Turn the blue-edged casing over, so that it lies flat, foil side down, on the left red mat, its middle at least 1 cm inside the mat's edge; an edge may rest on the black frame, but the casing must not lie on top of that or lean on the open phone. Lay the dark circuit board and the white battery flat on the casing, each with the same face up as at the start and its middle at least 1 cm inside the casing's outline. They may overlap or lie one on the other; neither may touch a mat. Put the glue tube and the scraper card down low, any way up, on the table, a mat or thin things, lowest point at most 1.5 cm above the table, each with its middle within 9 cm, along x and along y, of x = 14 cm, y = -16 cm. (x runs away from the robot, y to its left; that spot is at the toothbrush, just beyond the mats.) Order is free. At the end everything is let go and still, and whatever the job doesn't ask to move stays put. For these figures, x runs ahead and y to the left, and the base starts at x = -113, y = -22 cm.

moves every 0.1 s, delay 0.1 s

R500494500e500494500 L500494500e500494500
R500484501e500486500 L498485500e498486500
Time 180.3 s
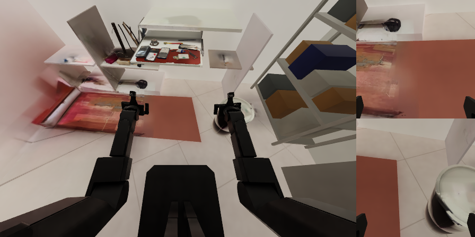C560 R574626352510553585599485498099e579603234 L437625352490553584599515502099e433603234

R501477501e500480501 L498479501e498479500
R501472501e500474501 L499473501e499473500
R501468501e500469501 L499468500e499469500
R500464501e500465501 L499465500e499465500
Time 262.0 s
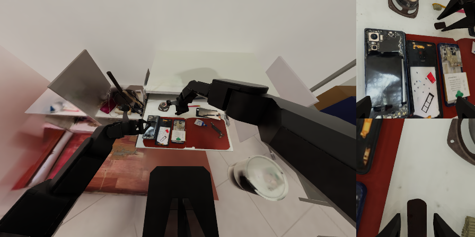C560 R504646346467594493481500598032e562556308 L461618309548570552587453483083e401587216

hold
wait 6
R500490500
R500480500
R503470498500503502510
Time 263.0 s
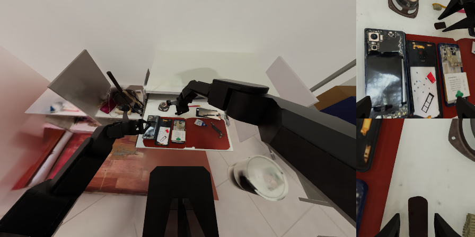C560 R505645345469595493481501598033e564556307 L461618309548570552587453483083e401587216

R509466498501505501510
R517475492501509500506
R521487484500512499500
R523496475499513499511
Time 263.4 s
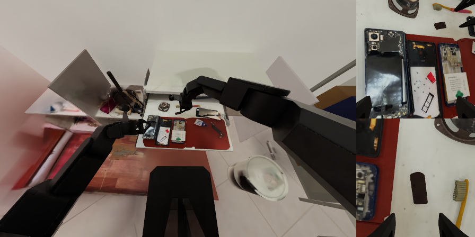C560 R511636345472596497495501600042e578557305 L461618309548570552587453483083e401587216

R525497476499514499511
R525494478500514499507
R525492480501514499500
R524493479500514499507e533514472
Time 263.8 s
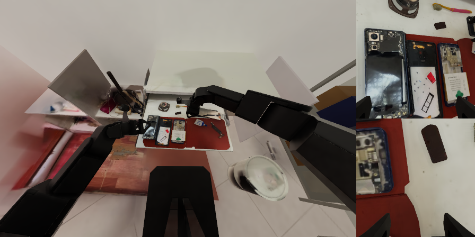C560 R524637337477597502519502598052e595564296 L461618309548570552587453483083e401587216

R522494480500513498507e528514473
R511495487500508500500
R508495490501506500500
R512495495501508500500
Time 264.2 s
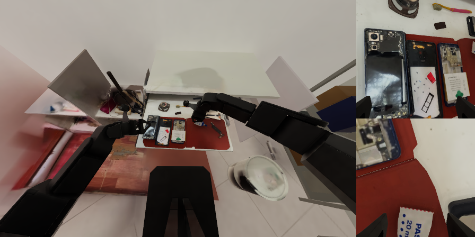C560 R532637331481598505536502593058e605568287 L461618309548570552587453483083e401587216

R515498491500507499500
R515500492500506498500
R506497495501503500500
R504496496501503501500
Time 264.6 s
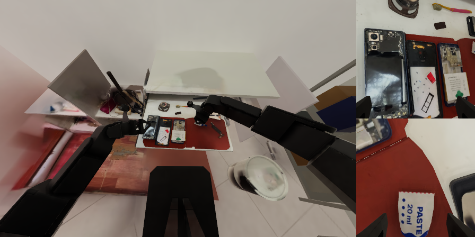C560 R537638328484598506545502589058e608570283 L461618309548570552587453483083e401587216

R506497497501503500500
R508499496500503499500
R507499497501503499500
R505498497501503500500
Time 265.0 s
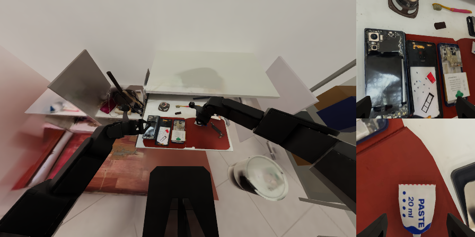C560 R540638327485599507550501587058e610570281 L461618309548570552587453483083e401587216

R505497497
R503497499
R501496501
R500496501e502495503
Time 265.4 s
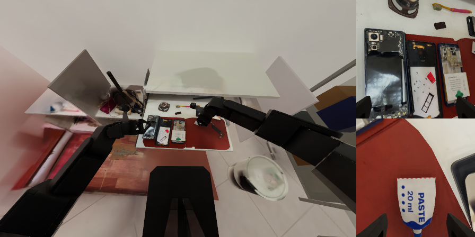C560 R541639326486599507551501586058e611570280 L461618309548570552587453483083e401587216

R500496501
R501495501
R500494504
R499495504
